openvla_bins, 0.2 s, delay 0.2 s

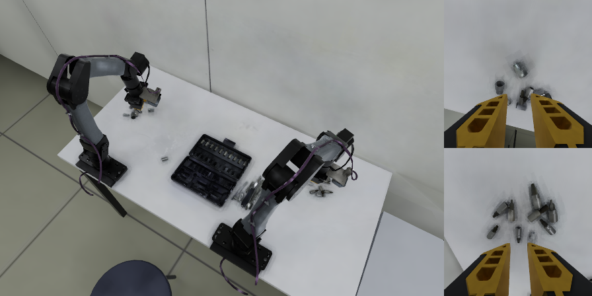R 351 100 1099, 8 46 88, -48 80 -37, 21. L -343 -193 1276, 5 43 90, -28 87 -40, 30. Camera 1035, 0 -52 -85

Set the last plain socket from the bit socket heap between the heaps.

125 132 128 124 124 132 56 128 131 131 124 126 128 100
